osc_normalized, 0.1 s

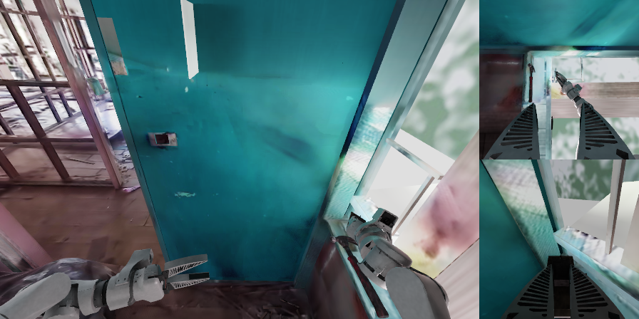R 543 -435 1066, 75 -42 -52, -59 -78 -22, 28. L 363 118 1073, 26 -96 0, 0 0 100, 83. Base. Camera 60 29 1643, 84 -1 -54, 0 -100 3

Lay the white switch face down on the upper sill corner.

[0.083, -0.137, 0.018, -0.089, 0.041, -0.042, 1.00, 0.000, 0.000, 0.000, 0.000, 0.000, 0.000, -0.41, 0.000, 0.000, 0.000]
